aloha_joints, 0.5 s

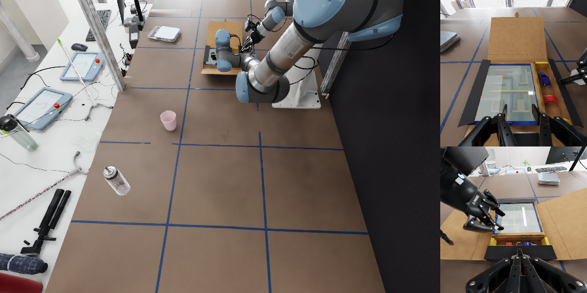R joints 0 -93 121 -76 52 93, 288 -278 66, 60 -1 -80, -2 -100 0, 0. L joints -23 -156 -49 -143 -110 7, 402 -221 41, -1 -54 -84, -100 2 0, 60. Camera 372 1111 1020, 2 -57 -82, -100 -3 -1
[-0.398, -2.723, -0.857, -2.487, -1.928, 0.117, 0.69, -0.003, -1.615, 2.111, -1.333, 0.905, 1.626, 0.00]

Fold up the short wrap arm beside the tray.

[-0.394, -2.723, -0.856, -2.483, -1.928, 0.118, 0.68, 0.075, -1.588, 2.091, -1.299, 1.021, 1.556, 0.00]
